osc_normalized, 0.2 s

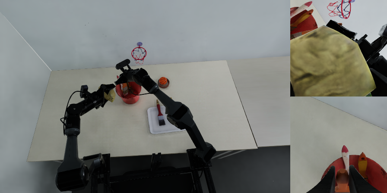R 457 134 257, 51 50 -70, 60 -79 -12, 16. L 316 190 322, 68 -58 -44, 22 -42 88, 85. Camera -118 12 1071, 47 -1 -88, -5 -100 -2

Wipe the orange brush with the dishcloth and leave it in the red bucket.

[-0.035, 0.051, -0.198, -0.064, -0.029, 0.010, 0.96, 0.000, 0.000, 0.000, 0.000, 0.000, 0.000, -0.41]
